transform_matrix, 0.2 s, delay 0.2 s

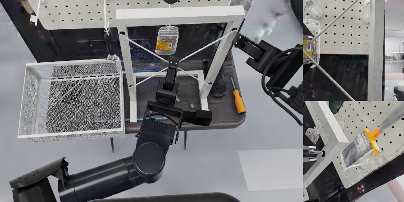R 500 -222 430, 84 32 -44, 1 -82 -57, 13. L 536 -79 281, 96 -27 -1, -1 0 -100, 34. Camera 137 0 925, 41 -1 -91, -3 -100 0
right matrix: 0.545 0.007 0.838 0.500 -0.478 -0.819 0.317 -0.222 0.689 -0.573 -0.443 0.430; gripper: 0.013
left matrix: -0.268 -0.015 0.963 0.536 -0.963 0.001 -0.268 -0.079 0.003 -1.000 -0.015 0.281; gripper: 0.034

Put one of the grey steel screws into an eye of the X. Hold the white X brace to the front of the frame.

right matrix: 0.545 0.007 0.839 0.504 -0.478 -0.819 0.317 -0.222 0.689 -0.574 -0.443 0.430; gripper: 0.000
left matrix: -0.268 -0.013 0.963 0.536 -0.963 0.001 -0.268 -0.079 0.002 -1.000 -0.013 0.281; gripper: 0.000
